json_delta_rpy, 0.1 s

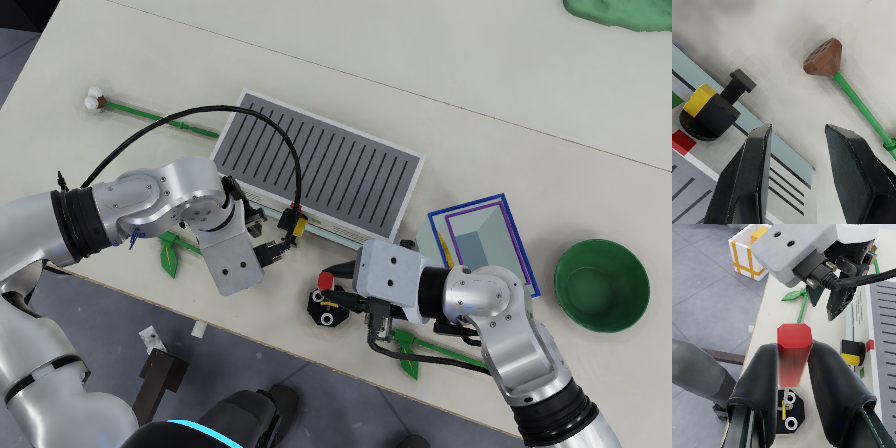R 233 26 185, -25 87 -43, 96 28 0, 17. L 252 154 91, 4 -16 -99, -72 68 -14, 30. Camera 135 -28 827, 24 11 -96, 44 -90 0

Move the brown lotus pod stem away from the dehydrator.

{"right": {"grip": 0.00}, "left": {"position": {"x": -2.6, "y": 2.9, "z": -3.7}, "rotation": {"roll": 1.4, "pitch": 0.3, "yaw": 3.6}}}
